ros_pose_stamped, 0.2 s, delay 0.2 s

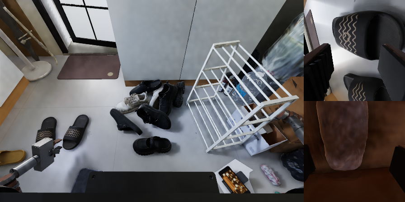R 606 -664 50, 22 2 -98, 92 34 21, 72. L 453 557 127, 75 -14 -65, -63 12 -76, 42. Base. Camera 153 -1 971, 59 0 -81, 0 -100 0
right_pose: {position: {x: 0.6060, y: -0.6644, z: 0.0503}, orientation: {x: 0.571, y: 0.814, z: 0.073, w: 0.083}}
right_gripper: {position: 0.0718}
left_pose: {position: {x: 0.4534, y: 0.5567, z: 0.1272}, orientation: {x: -0.580, y: 0.697, z: -0.325, w: 0.269}}
left_gripper: {position: 0.0415}
base: {forward: 0.0000, left: 0.0000, turn_left: 0.000}

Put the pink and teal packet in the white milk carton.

right_pose: {position: {x: 0.5997, y: -0.6650, z: 0.1330}, orientation: {x: 0.572, y: 0.813, z: 0.074, w: 0.083}}
right_gripper: {position: 0.0720}
left_pose: {position: {x: 0.4534, y: 0.5567, z: 0.1272}, orientation: {x: -0.580, y: 0.697, z: -0.324, w: 0.268}}
left_gripper: {position: 0.0401}
base: {forward: -0.0001, left: 0.0000, turn_left: 0.000}
